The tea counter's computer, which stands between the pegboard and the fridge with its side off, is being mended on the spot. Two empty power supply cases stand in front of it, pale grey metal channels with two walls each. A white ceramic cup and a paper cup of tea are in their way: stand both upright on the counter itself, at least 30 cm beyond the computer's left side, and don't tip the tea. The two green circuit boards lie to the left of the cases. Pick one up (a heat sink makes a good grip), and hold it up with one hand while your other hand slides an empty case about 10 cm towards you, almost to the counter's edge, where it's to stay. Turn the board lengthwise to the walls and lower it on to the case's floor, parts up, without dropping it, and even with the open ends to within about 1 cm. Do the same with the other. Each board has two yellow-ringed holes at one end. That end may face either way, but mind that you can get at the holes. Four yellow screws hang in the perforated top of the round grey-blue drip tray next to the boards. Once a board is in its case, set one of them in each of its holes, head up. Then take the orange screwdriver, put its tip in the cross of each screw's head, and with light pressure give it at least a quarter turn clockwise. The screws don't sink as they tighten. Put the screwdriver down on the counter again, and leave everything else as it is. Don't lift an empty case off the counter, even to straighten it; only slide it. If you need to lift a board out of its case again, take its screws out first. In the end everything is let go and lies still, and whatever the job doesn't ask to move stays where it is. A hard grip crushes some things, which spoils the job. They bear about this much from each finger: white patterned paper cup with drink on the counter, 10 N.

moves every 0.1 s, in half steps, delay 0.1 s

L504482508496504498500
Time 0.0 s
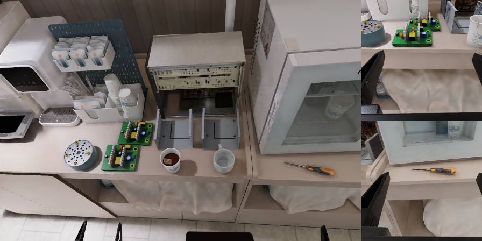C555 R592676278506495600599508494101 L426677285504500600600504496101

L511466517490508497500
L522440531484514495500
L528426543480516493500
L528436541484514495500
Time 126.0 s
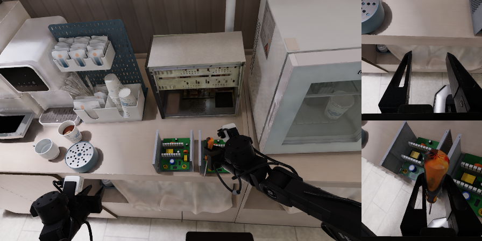C555 R501661336441545567581529552020 L420671310506558581600500493038

R360436505554448495490
R362442505552446497490
R390488509534432504490
R417530512516416507490
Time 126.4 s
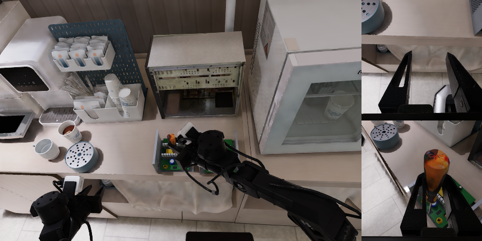C555 R473653335415527546549504587020 L420671310506558581600500493038

R458560532504426502490
R476566543502436500490
R484544531502452502490
R489528525502466504490
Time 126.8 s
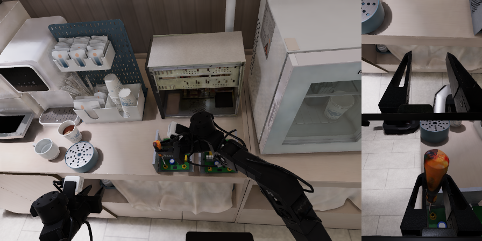C555 R466667339404528506507504600020 L420671310506558581600500493038

R492508508504478506490
R492500496504486506490
R498492492502494502490
R500484494
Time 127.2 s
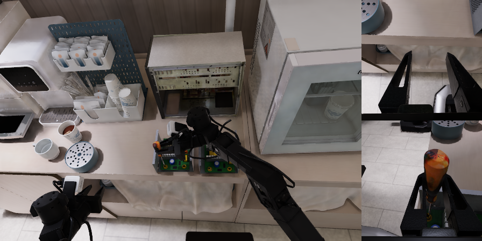C555 R465673341404527492493504600020 L420671310506558581600500493038

R500480496
R500482496
R502486496
R502488496
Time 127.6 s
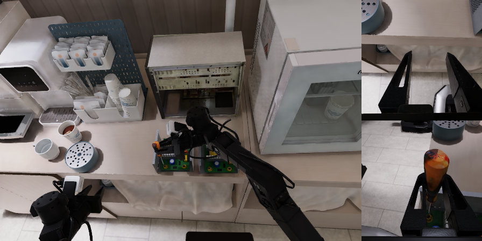C555 R465672341404527492493504600020 L420671310506558581600500493038

R502488498
R502490500
R500494500
hold
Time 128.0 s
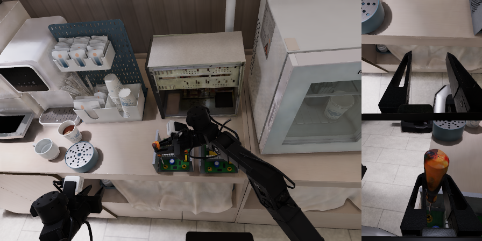C555 R465671340404527492493503600020 L420671310506558581600500493038

hold
hold
hold
R504506500500500502490
R506508498
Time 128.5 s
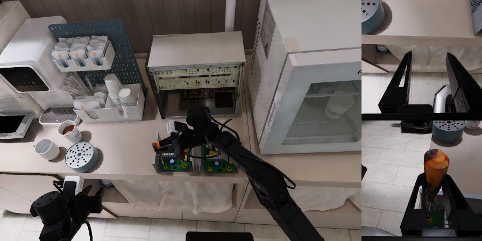C555 R465670340404526492492502600020 L420671310506558581600500493038

R506514498
R504512500
R502512500
R502512500
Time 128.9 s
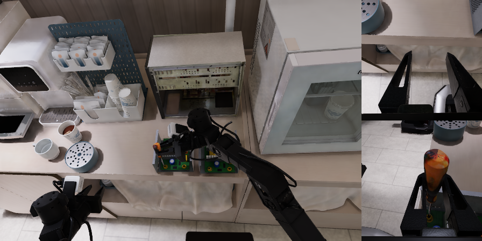C555 R465673340404525492492502600020 L420671310506558581600500493038

R502510500
R502508500
hold
hold
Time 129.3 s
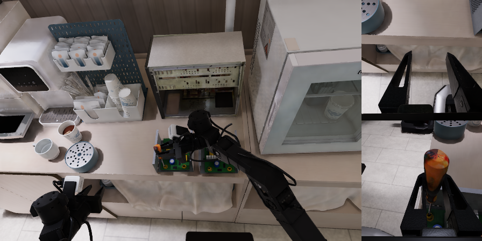C555 R465675340404525492492502600020 L420671310506558581600500493038

hold
hold
R504508502498500502490
R510516503
R510518500498506498490
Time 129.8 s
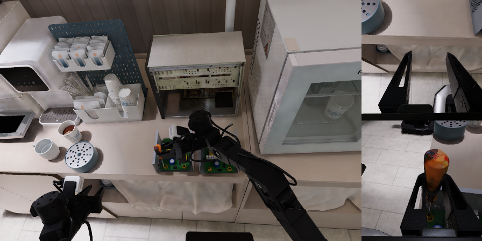C555 R465675339403524491492501600020 L420671310506558581600500493038

R506516496496512496490
R502516492496530496490
R500514492498544496490
R497514488500552496490
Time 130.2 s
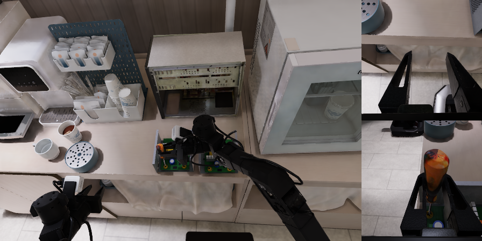C555 R467675340403524511511502599020 L420671310506558581600500493038

R498510490498554498490
R498510490500554498490
R496508490500554498490
R494506492498554500490
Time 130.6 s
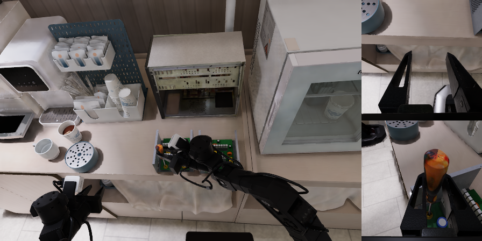C555 R467675341413523544546502589020 L420671310506558581600500493038

R494504492498554500490
R494502494500554500490
R492502494500554500490
R490502497500554500490
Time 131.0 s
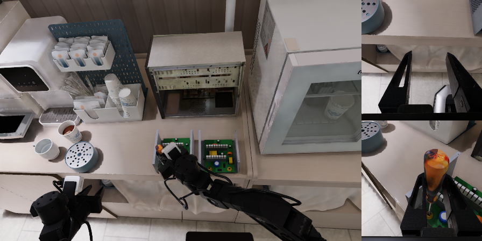C555 R467675341438523575577503563020 L420671310506558581600500493038

R490500497500554500490
R490496499500552502490
R492490500500550502490
R496486502500534498490
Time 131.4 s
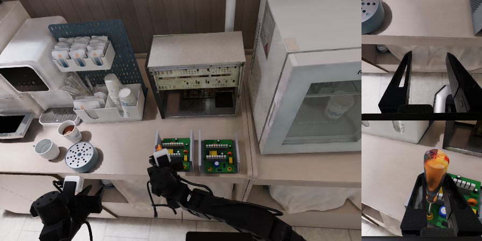C555 R467675341472524593596504528020 L420671310506558581600500493038

R500482502500520496490
R502476502500510500490
R500470502
R500476502500492502490
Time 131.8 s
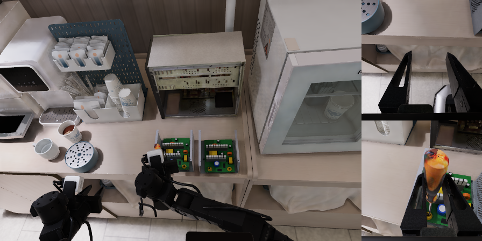C555 R467673341484525595599501516020 L420671310506558581600500493038

R500484500500482502490
R502488502500462500490
R506488504502448500490
R514488507502436502490
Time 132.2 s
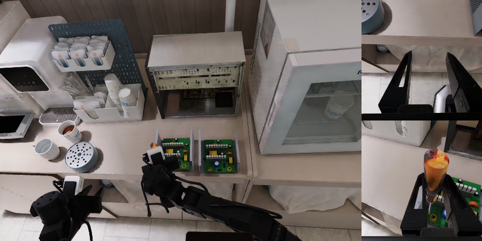C555 R465670340464525590593502537020 L420671310506558581600500493038

R514490507500428502490
R517494513500430500490
R515494515502432500490
R513494515502434500490
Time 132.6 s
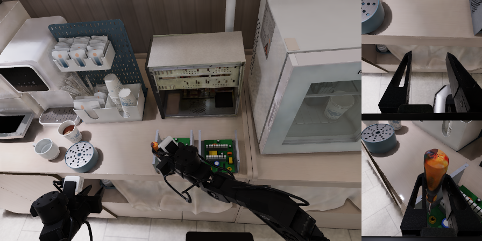C555 R465669340423525558561503579020 L420671310506558581600500493038

R511494517500434500490
R507492518500438502490
R505496520500442502490
R501500514502454502490
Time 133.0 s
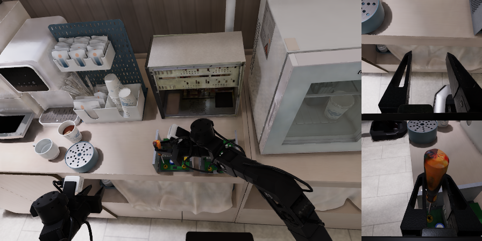C555 R466668340404525515516503599020 L420671310506558581600500493038

R499500512502466502490
R496504502502478502490
R492506496502486502490
R494502496502494502490
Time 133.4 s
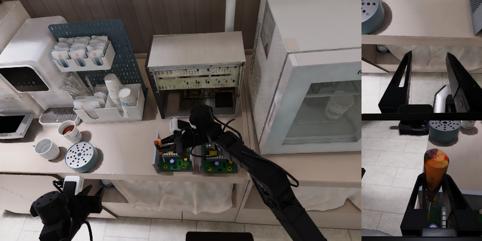C555 R466671341403525492493504600020 L420671310506558581600500493038

R496498498
R498496498
R498496498
R498496498
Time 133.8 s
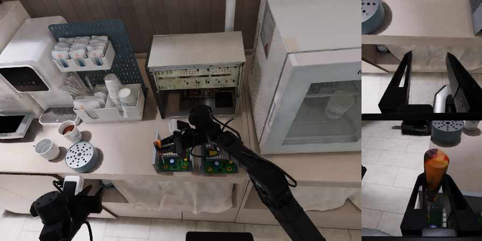C555 R466671342403524492492503600020 L420671310506558581600500493038

hold
hold
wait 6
R504504496
R506506494
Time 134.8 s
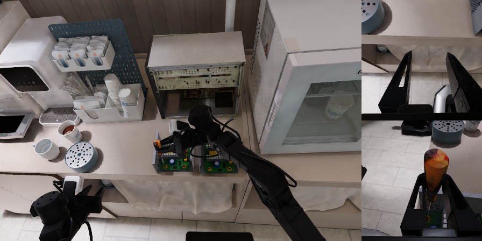C555 R466670341403524492492502600020 L420671310506558581600500493038

R506512494
R502516498
R500518500
R500518500
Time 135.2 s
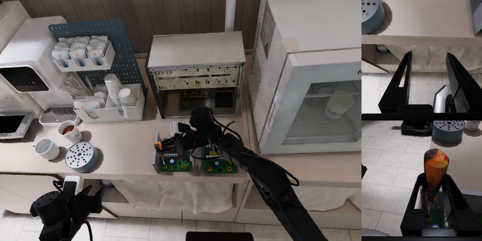C555 R466672340403524492492502600020 L420671310506558581600500493038

R500516500
R500516500
R500508500
R502504500
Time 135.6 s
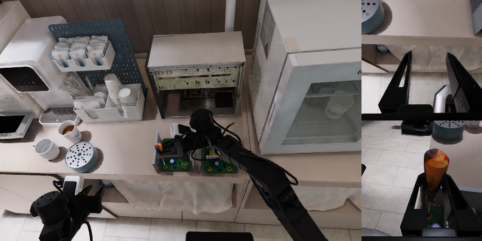C555 R466674340403524492492502600020 L420671310506558581600500493038

hold
hold
hold
R502510500
R502516500
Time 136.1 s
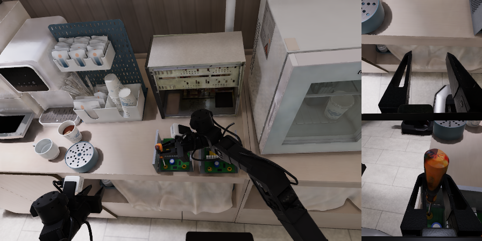C555 R466675340403524492492502600020 L420671310506558581600500493038

R504518496498506498490
R504518494496512496490
R501516490496528496490
R499514488496542496490
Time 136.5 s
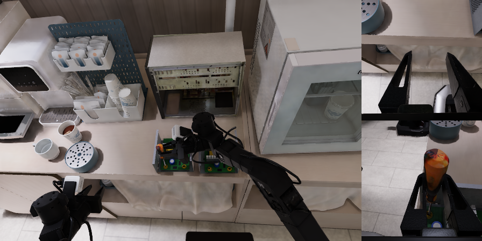C555 R467675340403523499499501600020 L420671310506558581600500493038

R497514486498548496490
R495510486498550498490
R496504490498552500490
R496502490498552500490
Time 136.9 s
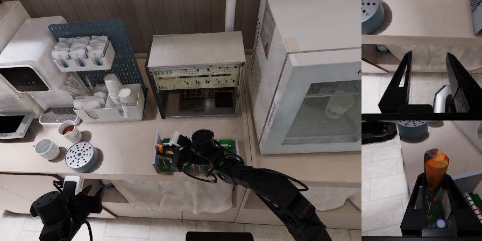C555 R467675341409523534536502593020 L420671310506558581600500493038

R494498492498550498490
R492494492500550500490
R494490494500550500490
R494492496500550500490
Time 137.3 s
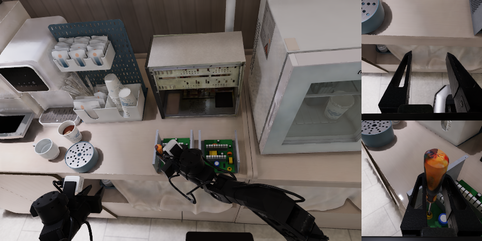C555 R467675341432524569572502570020 L420671310506558581600500493038

R498492500500536500490
R498494500500522500490
R502490504498512500490
R500480504
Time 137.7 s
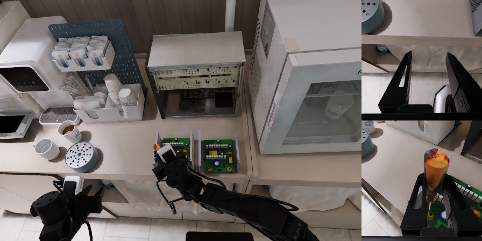C555 R467673340446525581584502555020 L420671310506558581600500493038

R500478502500492500490
R502474502502480500490
R518478503502460500490
R534484506500448500490
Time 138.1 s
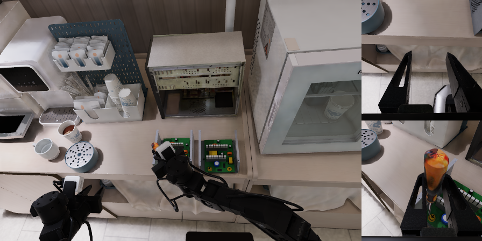C555 R465669339437524574576502565020 L420671310506558581600500493038

R555492511500436500490
R563494511500424500490
R565500519500426500490
R563504523498430498490
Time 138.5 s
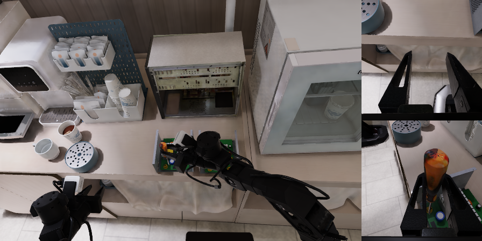C555 R474667338408524532533502594020 L420671310506558581600500493038

R549502522500438500490
R541506522498446500490
R525508515498458500490
R515508513498470500490
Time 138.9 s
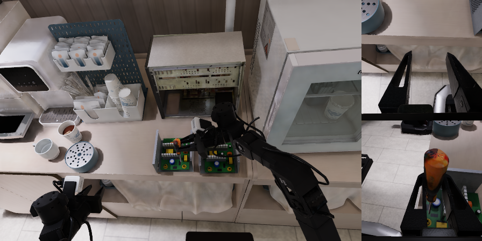C555 R483667340403524490490502599020 L420671310506558581600500493038

R502512502500480500490
R494514498500488500490
R496510496
R496502498
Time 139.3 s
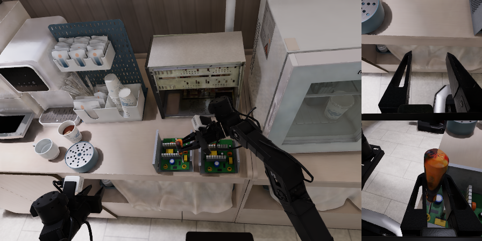C555 R484670340406525478478503597020 L420671310506558581600500493038

hold
hold
hold
hold
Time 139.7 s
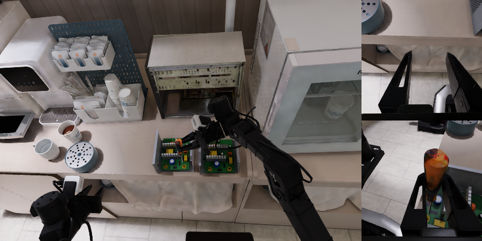C555 R484670340406524477477502597020 L420671310506558581600500493038

hold
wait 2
R504506496
R508508494
R508512494
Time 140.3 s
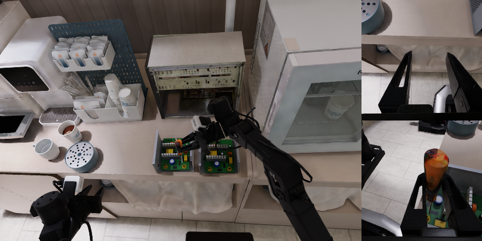C555 R484671340406524477477502597020 L420671310506558581600500493038

R506510498
R502512500
R502514502
R502512502
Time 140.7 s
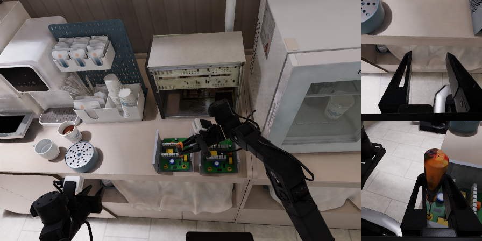C555 R484674339406524476476502597020 L420671310506558581600500493038

R502508500
hold
hold
hold
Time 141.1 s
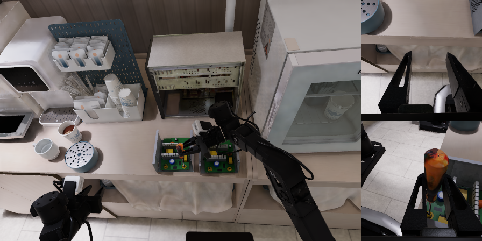C555 R484675339406524476476503597020 L420671310506558581600500493038

hold
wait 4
R502508502
R504516502
R504516498498504500490
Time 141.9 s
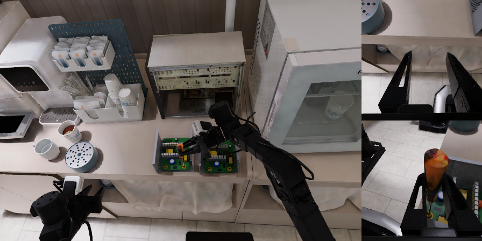C555 R484675339406524476476502597020 L420671310506558581600500493038

R504516496496508498490
R504516492494516496490
R504516492496526496490
R501518490498536496490
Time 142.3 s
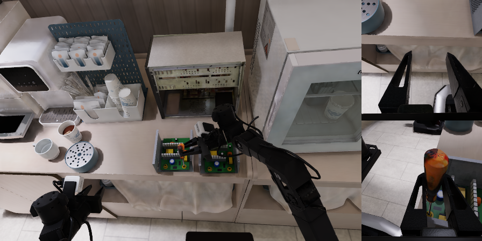C555 R485675339404523484484502599020 L420671310506558581600500493038

R501516490498544496490
R500514490498550496490
R500512490498552498490
R500512492498552498490
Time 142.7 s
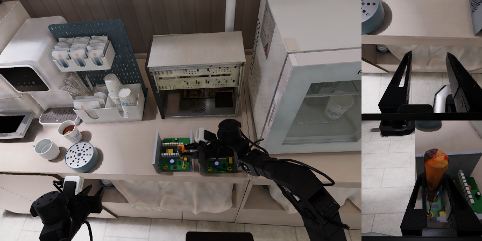C555 R485675339404523517518502598020 L420671310506558581600500493038

R498510492498552498490
R496510492500554498490
R494508490500554498490
R494508492498552500490
